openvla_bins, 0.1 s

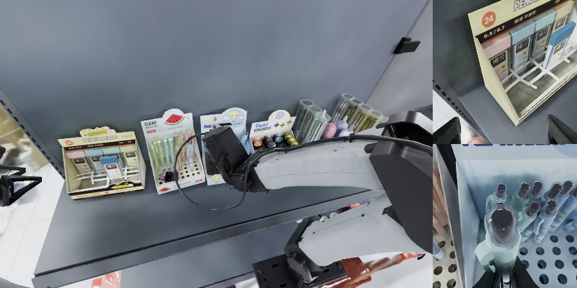R 8 32 620, -17 -16 97, 98 -12 15, 9. L -475 79 503, 37 -14 92, 90 29 -32, 67. Camera 562, 0 -72 -69

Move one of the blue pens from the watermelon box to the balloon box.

128 129 129 128 128 128 8 128 128 128 128 128 128 171
